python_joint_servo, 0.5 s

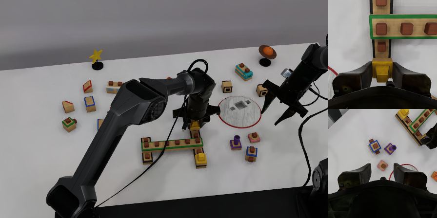R joints -9 100 -54 29 57 20, 279 -250 149, -4 40 -92, 70 66 25, 44. L joints -49 143 -108 12 54 -54, 359 -40 46, 18 -1 -98, 1 100 -1, 31. Camera -489 151 1047, 68 -7 -73, -11 -99 0
right.servo_j([-0.161, 1.750, -0.935, 0.504, 0.988, 0.348])
right.gripper.move(0.044)
left.servo_j([-0.855, 2.499, -1.880, 0.202, 0.941, -0.946])
left.gripper.move(0.031)

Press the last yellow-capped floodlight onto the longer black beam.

left.servo_j([-0.855, 2.501, -1.864, 0.210, 0.919, -0.946])
left.gripper.move(0.000)
